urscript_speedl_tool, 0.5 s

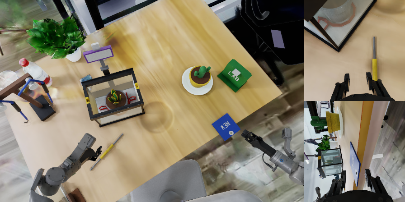R 424 1006 173, -71 22 67, 19 97 -12, 40. L -240 964 115, 33 77 55, 82 5 -56, 36. Camera 1025, 0 95 31, 100 0 0

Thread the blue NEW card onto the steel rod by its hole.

speedl(in_tool([-0.007, 0.010, -0.004, 0.02, 0.05, 0.06]), a=5) # right
rq_move(115) # right
speedl(in_tool([-0.021, 0.047, -0.014, -0.12, -0.10, 0.07]), a=5) # left
rq_move(128) # left
